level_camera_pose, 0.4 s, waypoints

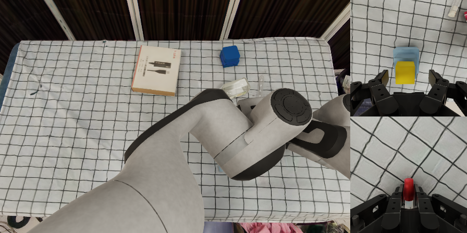R 409 809 211, 0 100 0, -85 0 -53, 17. L 183 664 151, 0 100 1, 99 -1 11, 69. Camera 831, -1 93 36, 100 1 0
R602702303500600500415500447017 L546666288500600501599499511069

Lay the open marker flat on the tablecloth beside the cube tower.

R602698302500600500415500447000 L528644302539592500592461504051
